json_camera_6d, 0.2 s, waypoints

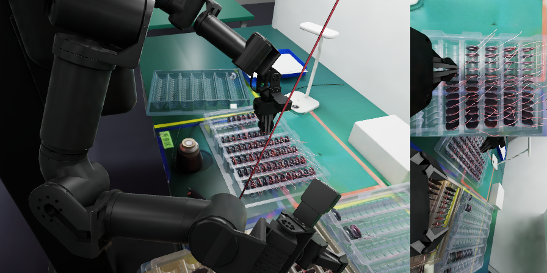R 239 211 647, 64 16 75, 61 49 -62, 107. L 218 -23 1115, 5 87 49, -96 17 -21, 7. Camera 727, 0 -78 -63
{"right": {"position": [0.239, 0.211, 0.647], "rotation": [0.465, -0.859, -0.216, 0.612, 0.488, -0.622], "gripper": 0.107}, "left": {"position": [0.218, -0.023, 1.115], "rotation": [0.269, 0.459, -0.847, -0.962, 0.173, -0.212], "gripper": 0.007}}

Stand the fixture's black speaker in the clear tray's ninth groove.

{"right": {"position": [0.239, 0.211, 0.647], "rotation": [0.465, -0.859, -0.216, 0.612, 0.488, -0.622], "gripper": 0.107}, "left": {"position": [0.218, -0.023, 1.115], "rotation": [0.269, 0.459, -0.847, -0.962, 0.173, -0.212], "gripper": 0.022}}
